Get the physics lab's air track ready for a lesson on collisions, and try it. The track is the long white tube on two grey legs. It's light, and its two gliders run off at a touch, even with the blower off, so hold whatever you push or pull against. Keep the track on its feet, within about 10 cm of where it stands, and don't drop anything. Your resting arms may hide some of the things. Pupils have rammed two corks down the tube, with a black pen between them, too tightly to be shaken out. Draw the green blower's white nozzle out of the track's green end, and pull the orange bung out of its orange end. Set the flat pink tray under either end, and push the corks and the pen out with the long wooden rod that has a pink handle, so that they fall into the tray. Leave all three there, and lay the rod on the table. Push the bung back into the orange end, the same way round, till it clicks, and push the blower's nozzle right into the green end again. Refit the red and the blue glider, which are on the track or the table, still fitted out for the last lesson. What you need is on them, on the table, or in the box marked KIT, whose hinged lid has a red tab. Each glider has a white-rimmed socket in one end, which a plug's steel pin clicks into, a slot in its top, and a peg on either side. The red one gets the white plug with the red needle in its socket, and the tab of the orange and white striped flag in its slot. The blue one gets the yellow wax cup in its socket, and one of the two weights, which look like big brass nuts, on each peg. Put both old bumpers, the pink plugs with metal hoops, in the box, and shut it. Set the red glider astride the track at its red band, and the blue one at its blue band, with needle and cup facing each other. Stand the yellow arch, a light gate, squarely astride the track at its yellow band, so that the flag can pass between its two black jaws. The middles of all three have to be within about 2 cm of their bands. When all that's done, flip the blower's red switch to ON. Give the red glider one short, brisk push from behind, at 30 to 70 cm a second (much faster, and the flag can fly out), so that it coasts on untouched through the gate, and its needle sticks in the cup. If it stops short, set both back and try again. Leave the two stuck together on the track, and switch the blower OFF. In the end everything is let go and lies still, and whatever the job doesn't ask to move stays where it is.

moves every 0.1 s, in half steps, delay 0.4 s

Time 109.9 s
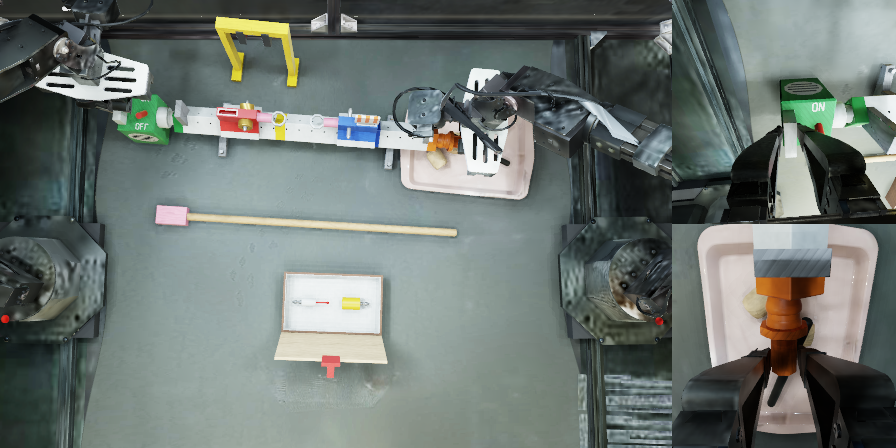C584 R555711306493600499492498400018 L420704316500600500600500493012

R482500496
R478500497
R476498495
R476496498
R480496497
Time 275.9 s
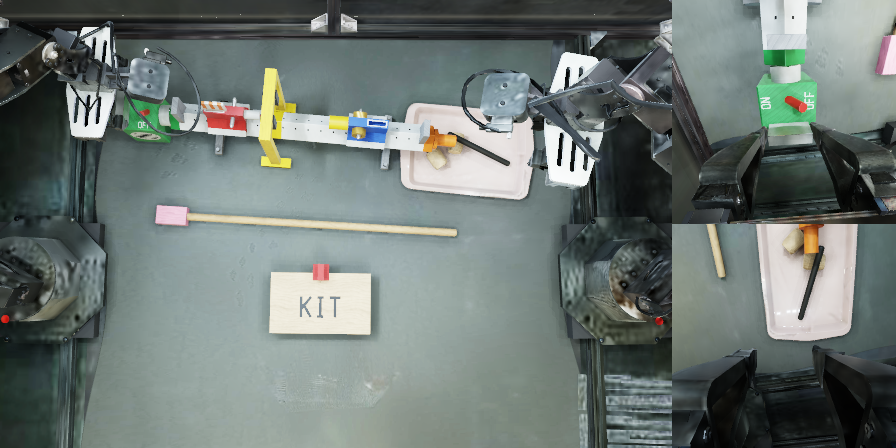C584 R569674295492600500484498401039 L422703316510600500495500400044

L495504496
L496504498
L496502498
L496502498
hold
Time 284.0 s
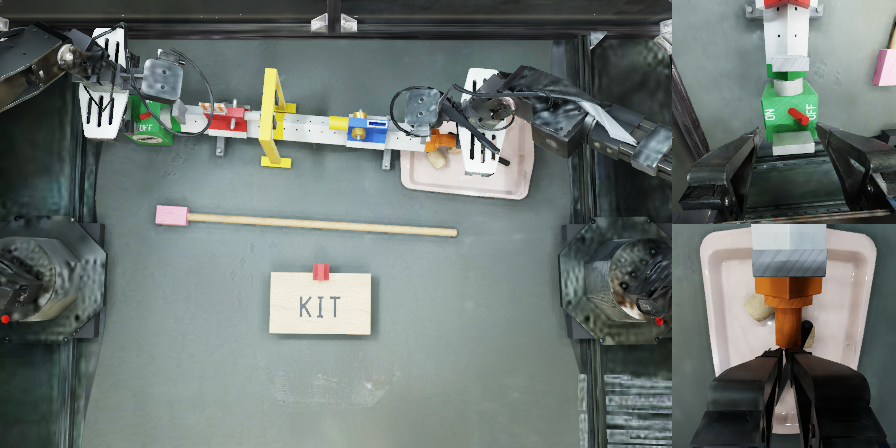C584 R554711305493600499492498400000 L426703316509600500496500400056

R529496498 L514504492500490500500
R542478495 L520504487498492501500
R555464496 L525506483
R565438496496502495500 L516506488
R566420494496502495500 L508506494
R565402496496504495500 L503504498
R560390499 L503504498
R558384500 L503504498
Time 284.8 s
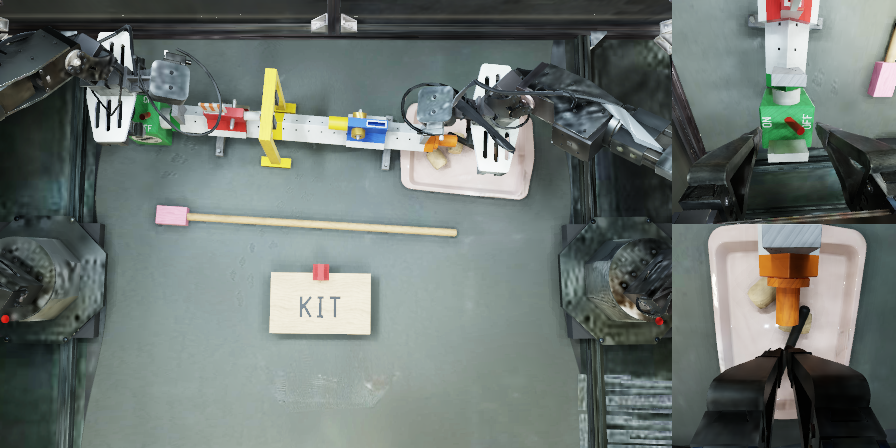C584 R557704305490600501493500400000 L429703315509600500500500400056

R558380500 L503504498
R544426501 L502502499500502500480
R527470502 L500500500500500500480
R515498503 L500500500500500500488
R512504503
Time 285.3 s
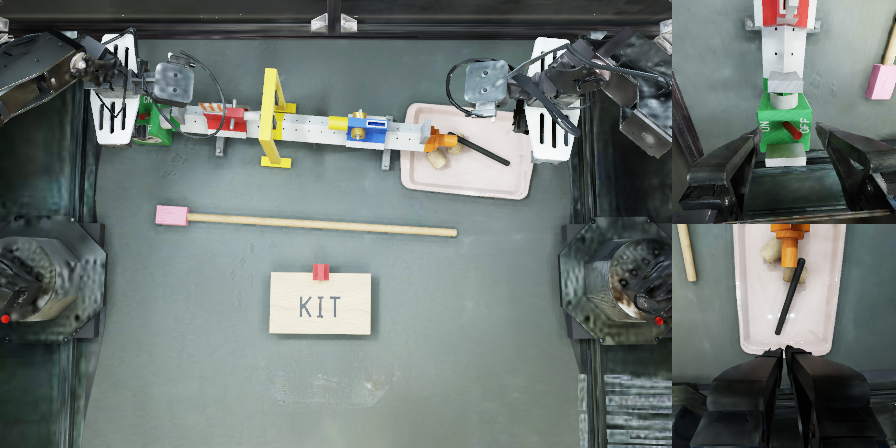C584 R568681304491600499492499400000 L430704314509600499500499400056

R511504504
R512504503
R509504505
R505504504
R503504500
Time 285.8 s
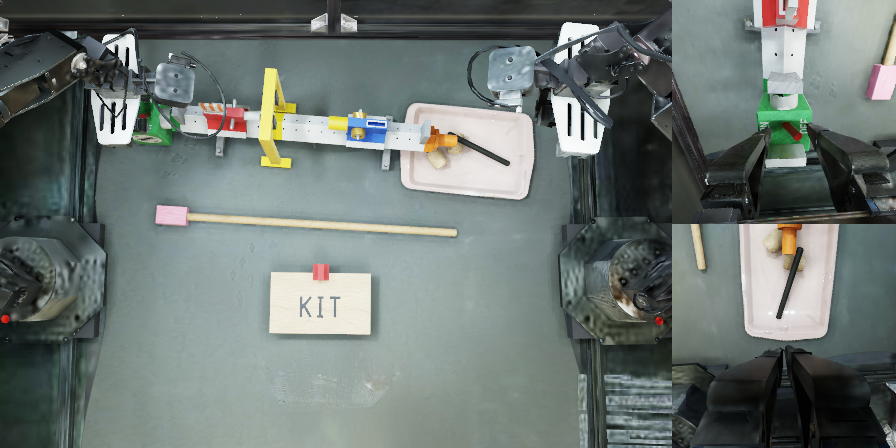C584 R571673303491600499492499400000 L430704314509600500500500400036

R502504499
hold
hold
hold
hold
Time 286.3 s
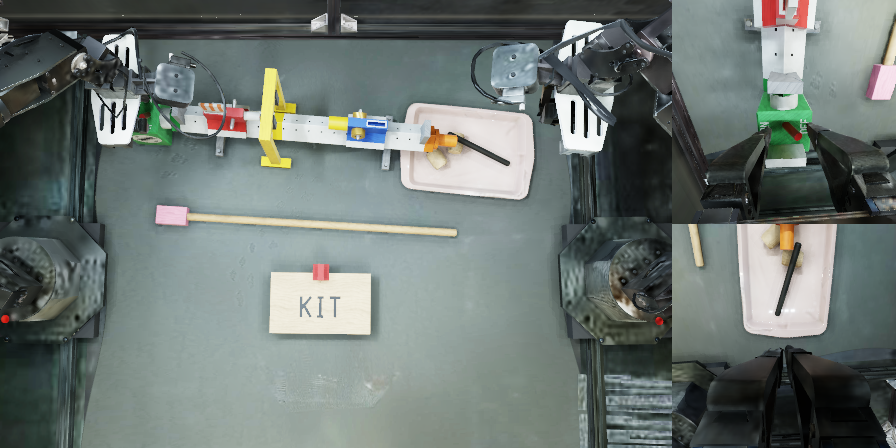C584 R572674304492600499491498400000 L430704314509600499500499400036

L499496508
L501492517
L500488523
L497488525
L493490530
L493492530
L493496523
L493498513
L493498508
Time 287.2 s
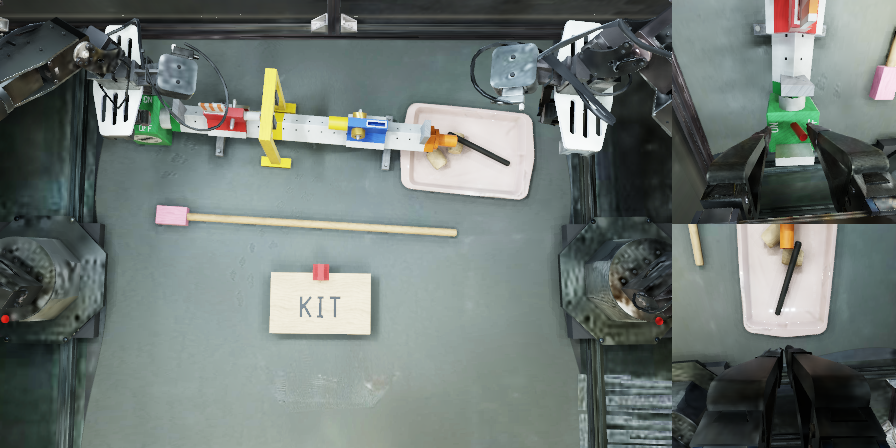C584 R572674304492600499491498400000 L431702317509600499499499400036

L494498505
L494498505
L494498505
L495500504
hold
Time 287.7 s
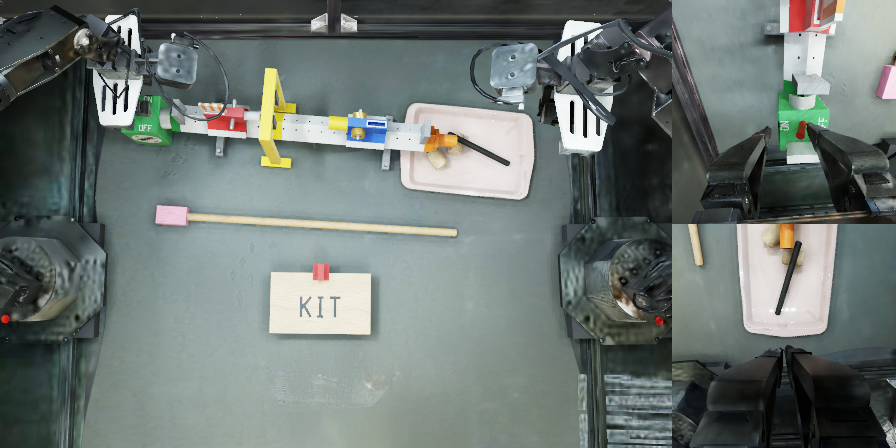C584 R572674304492600499491498400000 L431702320509600499499499400036

hold
hold
hold
L502468486
L504438469
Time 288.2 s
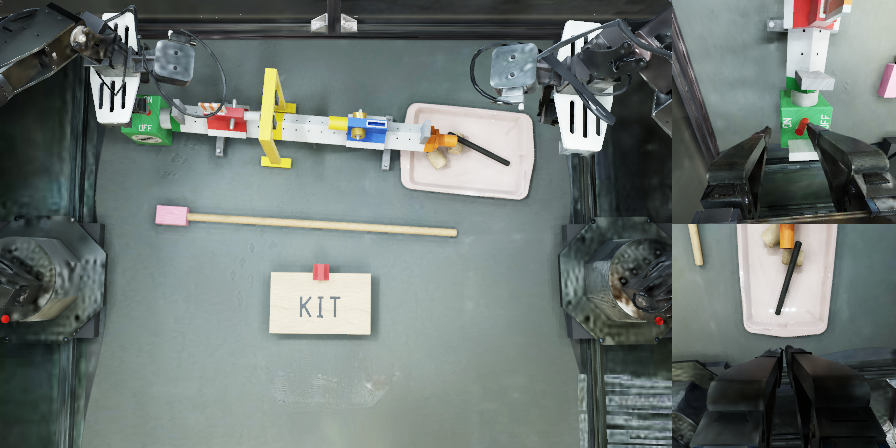C584 R572674304492600499491498400000 L430702321509600499500499400036

L539436465497508467463
L576454464491516436463
L580478476495512431478
L566496487500502437500
L554516489499498463500
L545530490497496482500
L537542486496498495500
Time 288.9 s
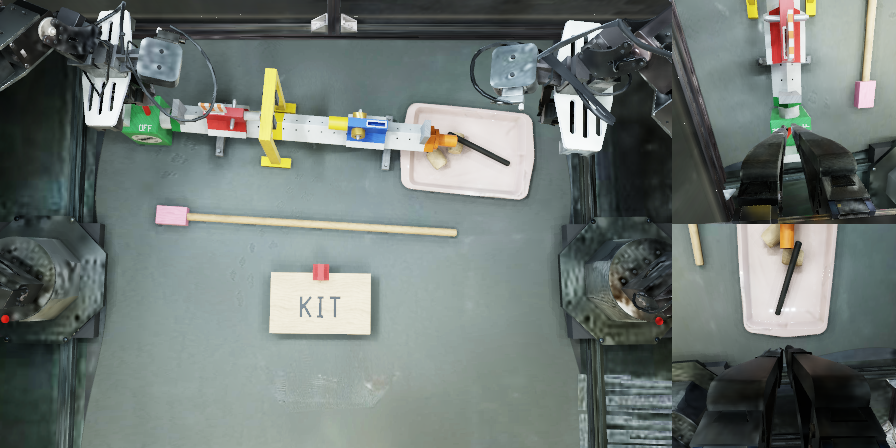C584 R572674304492600499491498400000 L438692316530595496492498400001

L535546483
L525534483
L513520485
L505512484
L505510484
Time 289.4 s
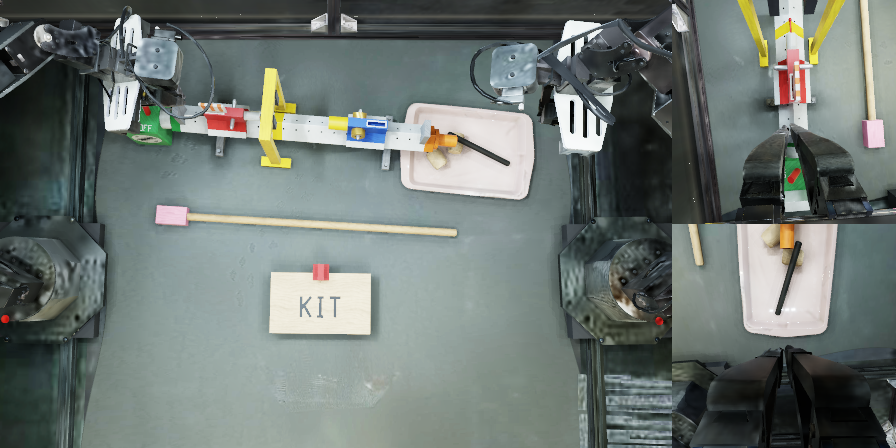C584 R572674304492600499491498400000 L447695317551586498494501400000

L505510484
L505510484
L503506488
L502504493
hold
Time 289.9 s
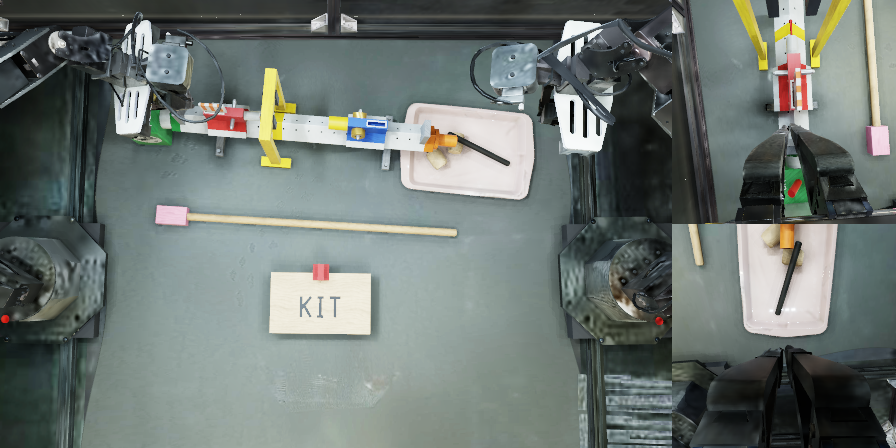C584 R572674304492600499491498400000 L449697317551586498494502400000

hold
hold
hold
L591500490
L682500484
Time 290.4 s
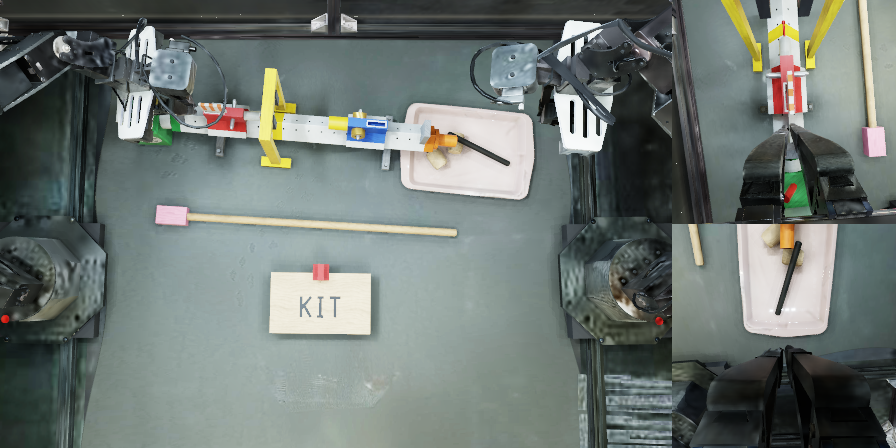C584 R572674304492600499491498400000 L450698315550586496493500400000

L657494485
L581490493505506496500
L517488515
L502488519
L501488517
L501488517
L499490516
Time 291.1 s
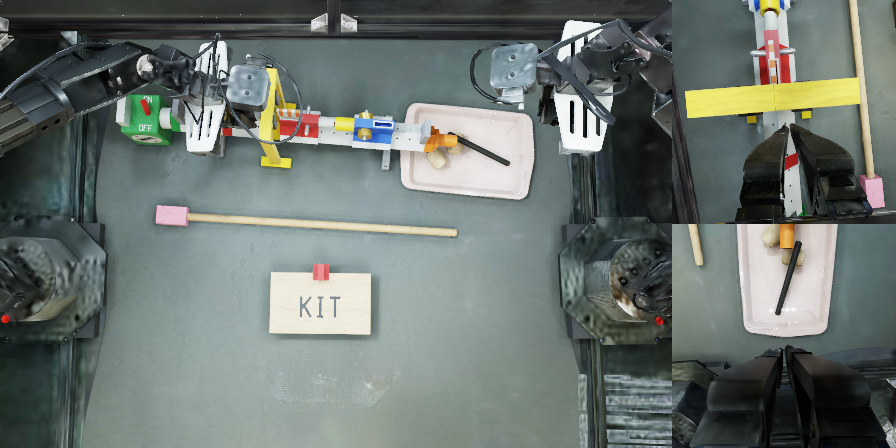C584 R572674304492600499491498400000 L472700310550587494490498401000

L499494508
L500496503
hold
hold
hold
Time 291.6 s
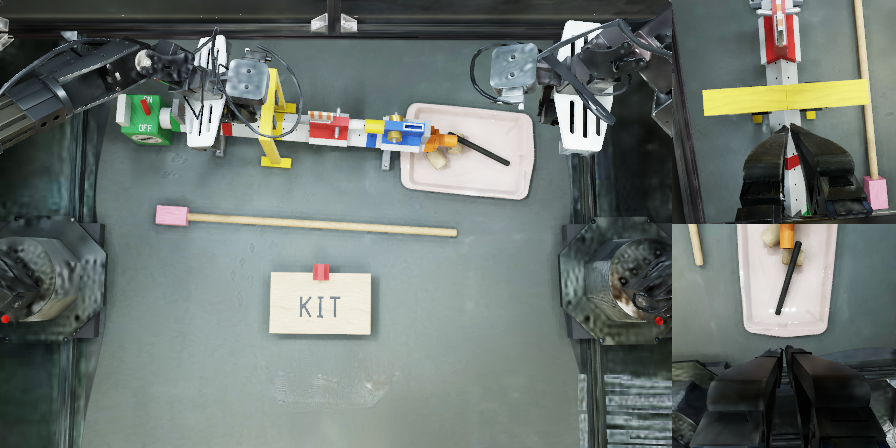C584 R572674304492600499491498400000 L473699312550586495492499400000

hold
hold
hold
hold
hold
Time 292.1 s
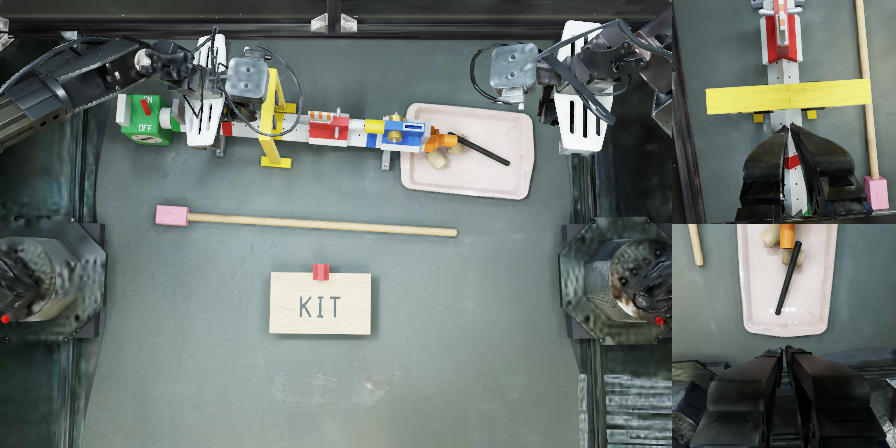C584 R572674304492600499491498400000 L473699312550586495492499400000

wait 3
L472474504501500502536
L445446507501500502536
L405442510501500517526
L381454513500498533507
L366478512501498544500
L358496516502496549500
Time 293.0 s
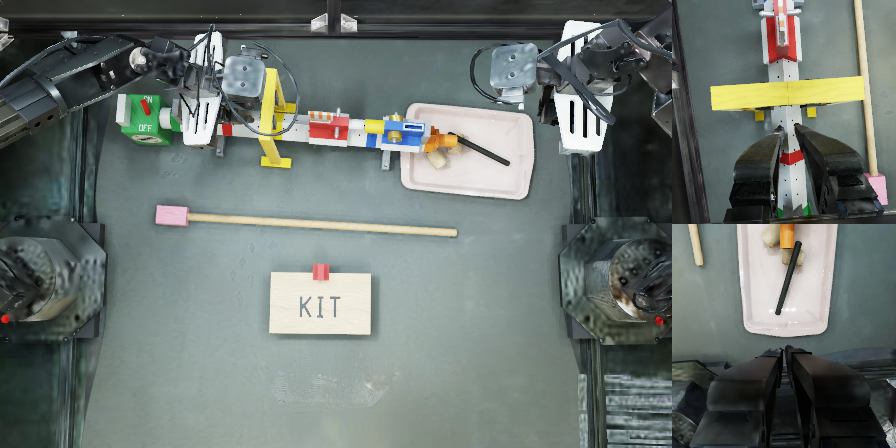C584 R572674304492600499491498400000 L471696313551586496491500400019

L358526516503494550500
L363548515502492549500
L410546504498496534500
L456526499498498517500
L488514494498500507500
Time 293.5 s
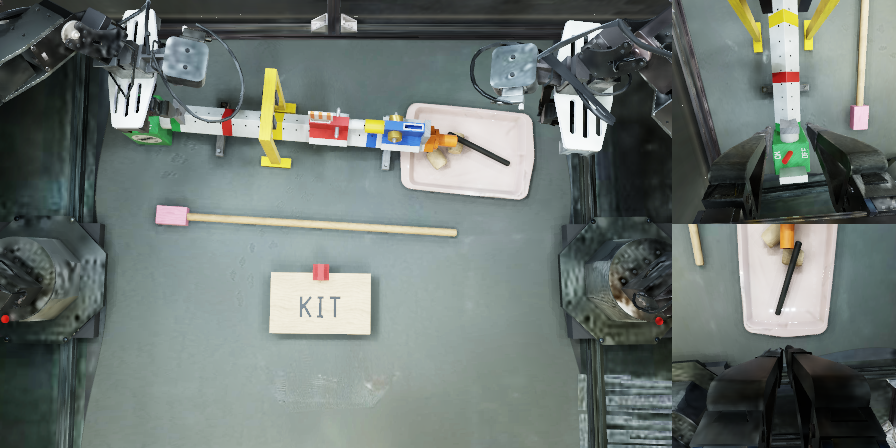C584 R572674304492600499491498400000 L444689316527596499494500400035

L494512492
L494512492
L495512491
L498508494
L499506496
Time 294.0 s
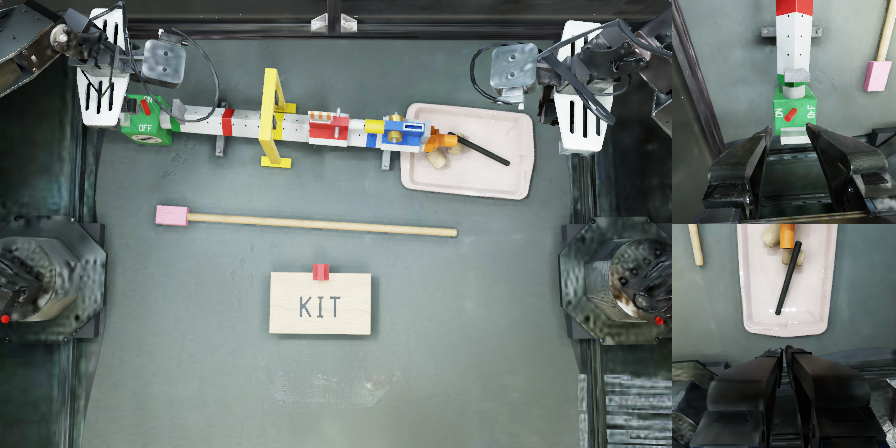C584 R572674304492600499491498400000 L430693318510599501497501400035

L499506498
L500506497
hold
hold
hold
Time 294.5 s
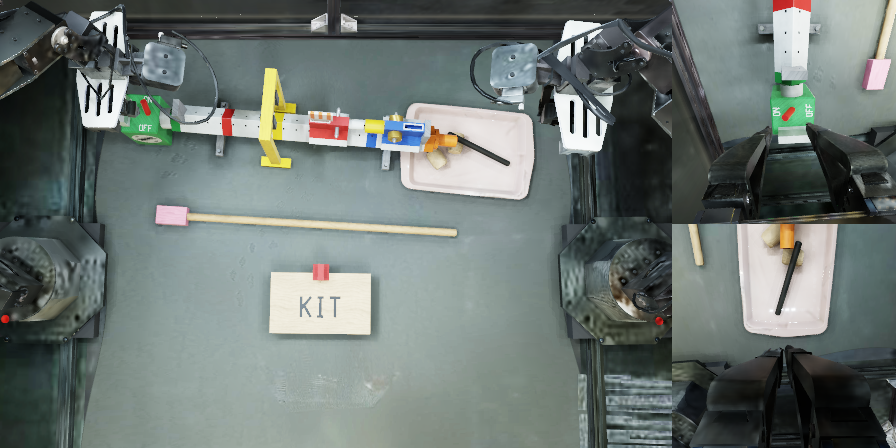C584 R572674304492600499491498400000 L430694317509600500497500400035

hold
L502518499
L501534502
L502548499
L502552499
L502534499
L503516498
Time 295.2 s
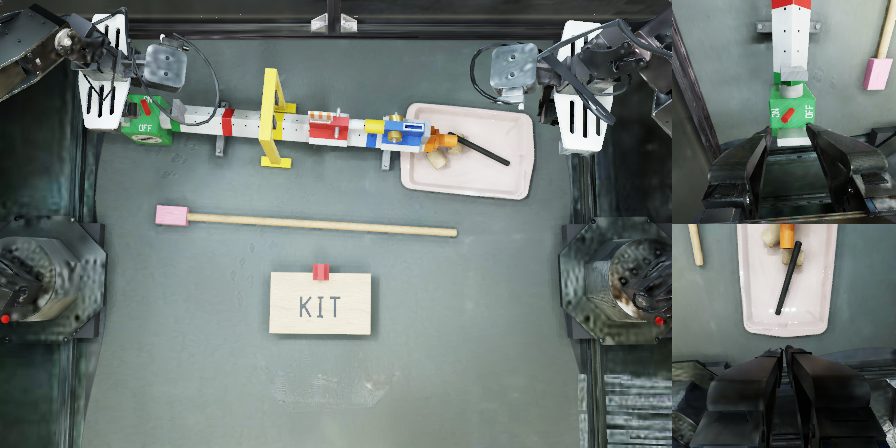C584 R572674304492600499491498400000 L429696317509600500497500400035

L501500489
L501494479
L501488472
L501484472
L501484472
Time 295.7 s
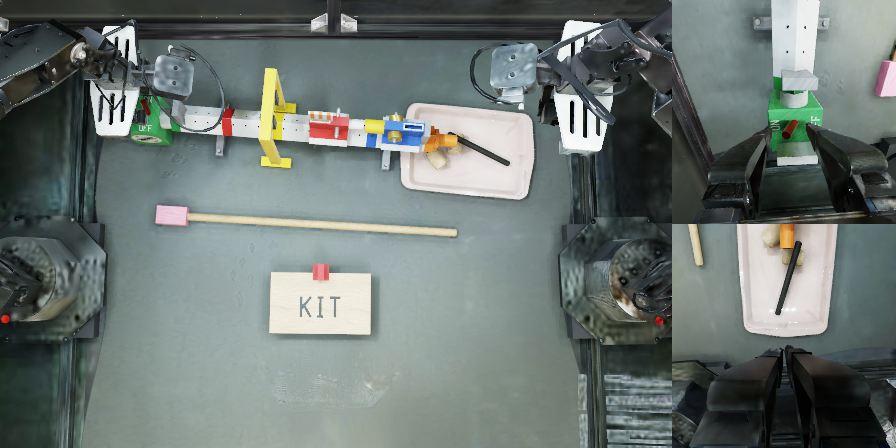C584 R572674304492600499491498400000 L429704317509600500498500400035

L501490469
L501492479
L501494489
L501496494
L500496497
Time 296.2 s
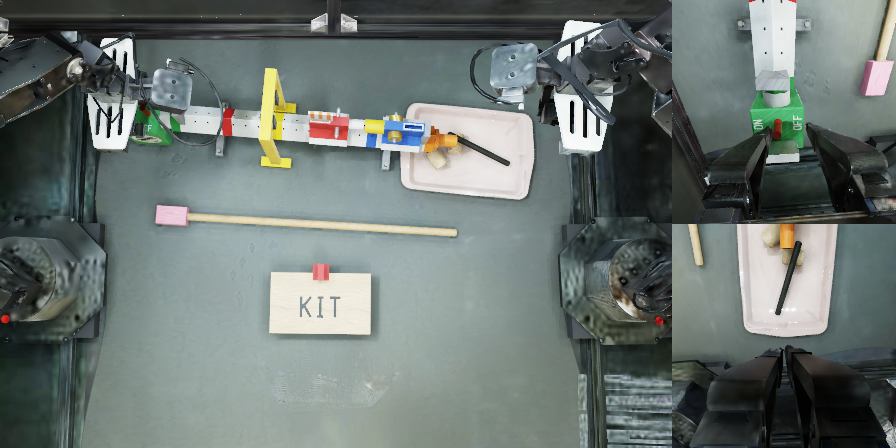C584 R572674304492600499491498400000 L429702312509600499497500400035

L499498496
L499496496
hold
hold
hold
hold
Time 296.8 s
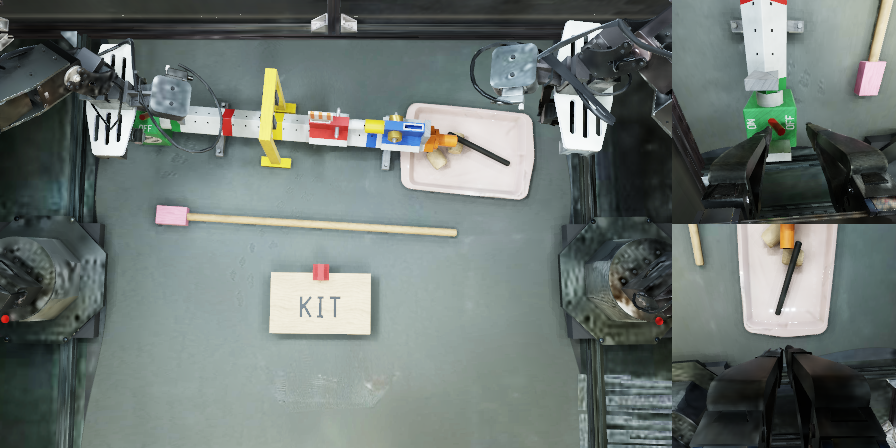C584 R572674304492600499491498400000 L429702310509600500497500400035

R500500500500500500536 L501472512
R501500502500500500536 L501446524
R500500500500500500525 L484422525
R501500502500500500506 L468412517
L448404507
L436402499
L456434501
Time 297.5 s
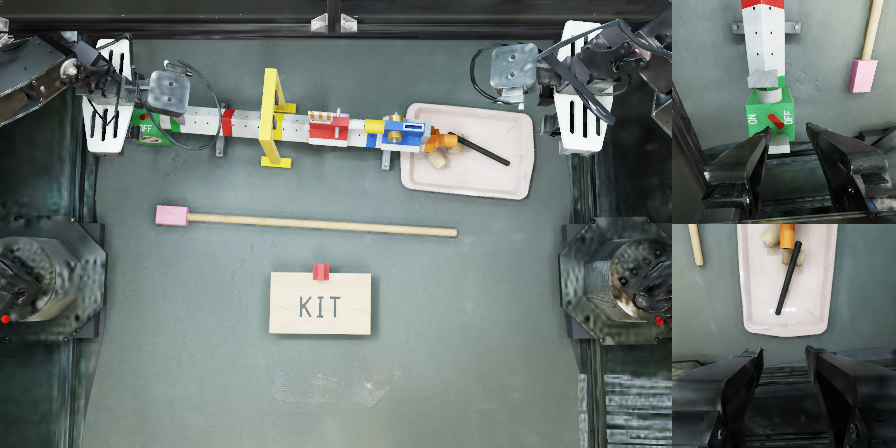C584 R572674304492600499491498400032 L429697310508600498496498400035

L478466507
L493488510
L496492511
L496492511
L497492512
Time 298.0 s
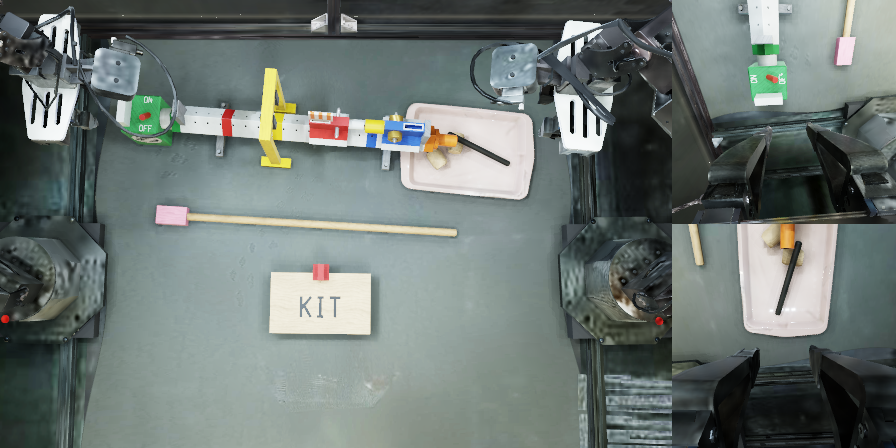C584 R572674304492600499491498400035 L420680309509600498497499400035

L497496510
L499500506
L498500504
hold
hold
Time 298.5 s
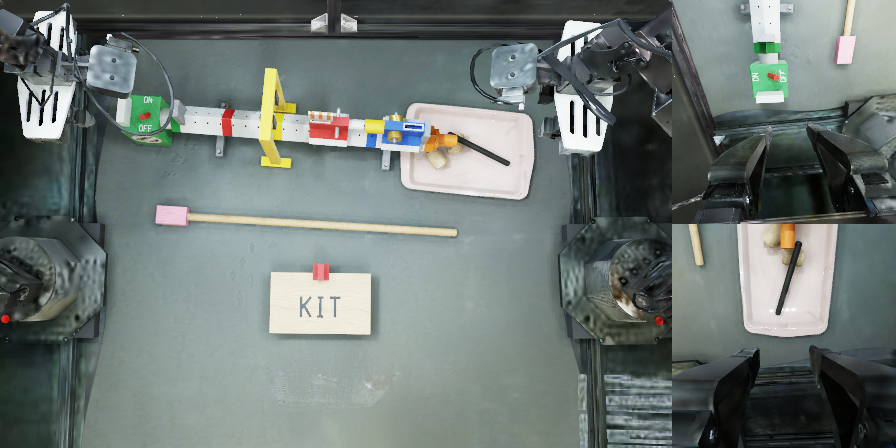C584 R572674304492600499492498400035 L420679310509600499497499400035

hold
hold
hold
hold
hold
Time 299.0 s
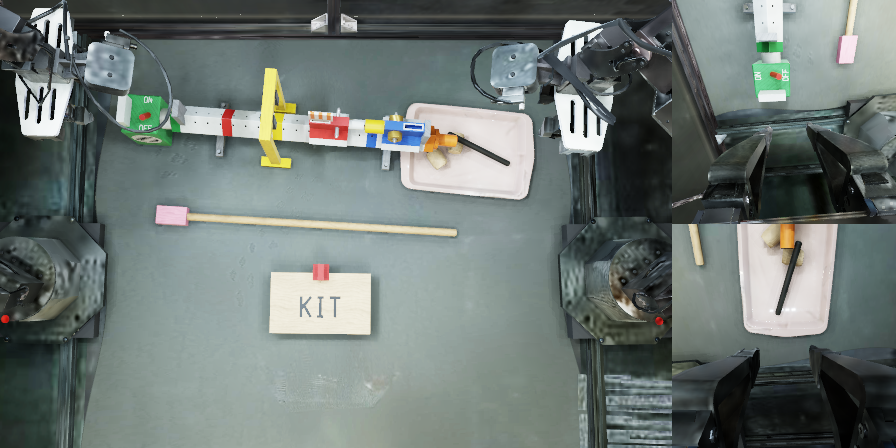C584 R572674304492600499491498400035 L420679310509600500497500400035

hold
hold
hold
hold
hold
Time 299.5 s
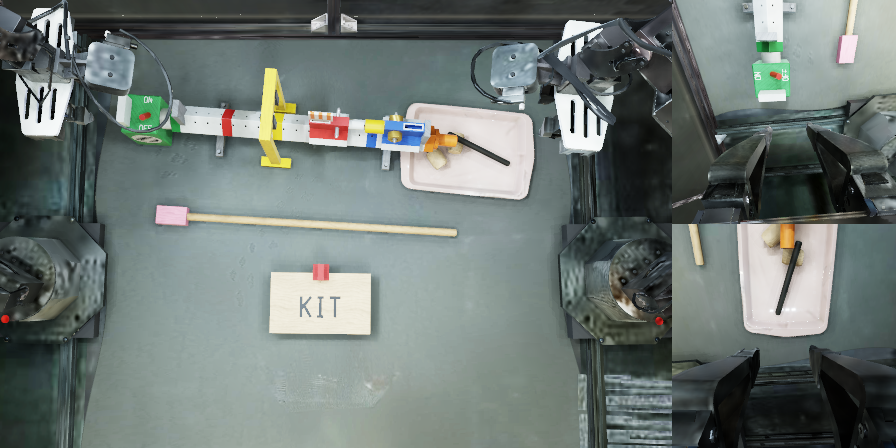C584 R572674304492600499491498400035 L420679310509600500497500400035

hold
hold
hold
hold
hold
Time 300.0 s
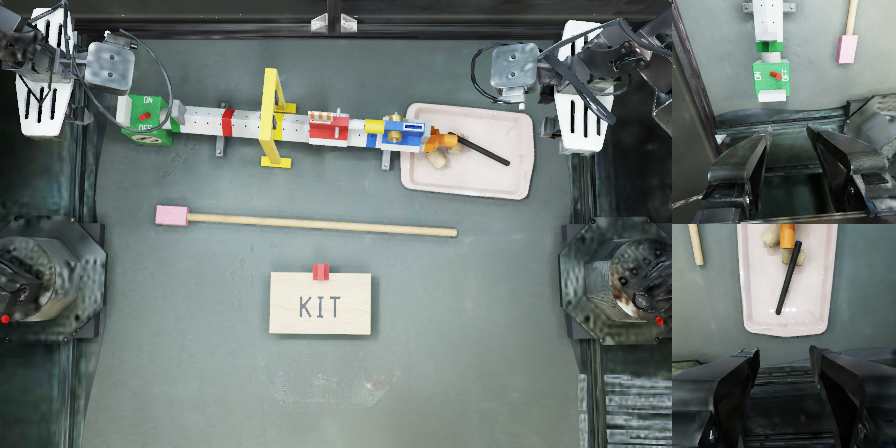C584 R572674304492600499491498400035 L420679310509600500497500400035

done
